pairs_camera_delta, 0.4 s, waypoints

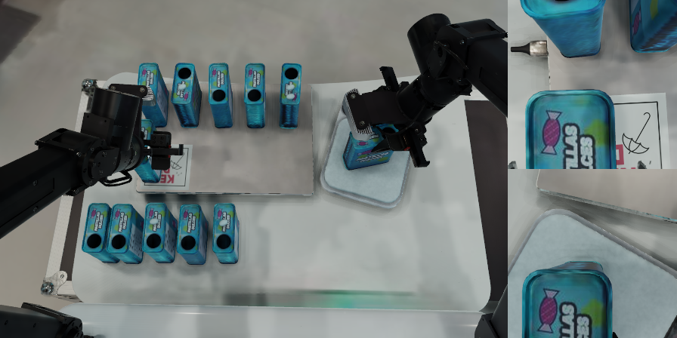R 201 -51 821, -37 42 83, -20 -91 37, 35. L -191 -37 843, 6 -11 99, 100 5 -6, 57. Camera 872, -4 -36 -93

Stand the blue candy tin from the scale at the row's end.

R: position x=-20 y=+8 z=-24 rotation rx=+0.6 ry=+3.3 rz=+9.7 grip=-12 | L: rotation rx=+0.0 ry=+0.0 rz=+0.0 grip=+1
